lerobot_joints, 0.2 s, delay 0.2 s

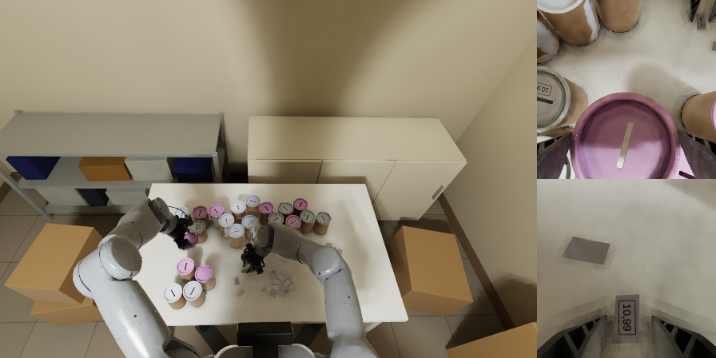R joints -13 -84 -33 -48 49 -1 52, 432 67 13, -18 44 -88, 93 37 0, 29. L joints 147 56 -100 -73 -83 3 -49, 491 294 177, 13 -32 -94, -93 -37 0, 70. Camera -50 16 1208, 64 -4 -77, -2 -100 3
{"right_j1.pos": -12.7, "right_j2.pos": -84.5, "right_j3.pos": -33.1, "right_j4.pos": -47.9, "right_j5.pos": 48.9, "right_j6.pos": -0.6, "right_j7.pos": 51.7, "right_grip.pos": 36, "left_j1.pos": 146.6, "left_j2.pos": 55.6, "left_j3.pos": -100.3, "left_j4.pos": -72.6, "left_j5.pos": -82.9, "left_j6.pos": 2.7, "left_j7.pos": -49.3, "left_grip.pos": 85}

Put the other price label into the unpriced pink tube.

{"right_j1.pos": -13.0, "right_j2.pos": -84.8, "right_j3.pos": -33.4, "right_j4.pos": -47.2, "right_j5.pos": 48.6, "right_j6.pos": -1.3, "right_j7.pos": 51.8, "right_grip.pos": 5, "left_j1.pos": 146.6, "left_j2.pos": 55.6, "left_j3.pos": -100.3, "left_j4.pos": -72.6, "left_j5.pos": -82.9, "left_j6.pos": 2.7, "left_j7.pos": -49.3, "left_grip.pos": 67}
